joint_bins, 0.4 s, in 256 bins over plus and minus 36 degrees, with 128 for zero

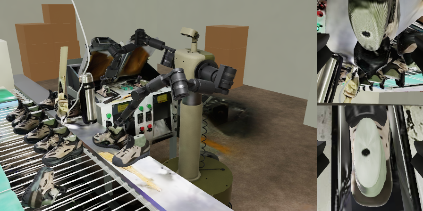R joints 21 43 -29 -79 67 89 110, 471 -711 247, 18 -62 -76, -98 -21 -6, 77. L joints -18 74 42 -84 64 -17 -9, 540 49 173, 37 -53 -76, 73 67 -11, 76. Camera 863 1675 897, -32 -88 -34, -94 34 0

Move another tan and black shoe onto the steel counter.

128 128 128 128 128 128 128 254 118 122 125 120 126 121 127 255
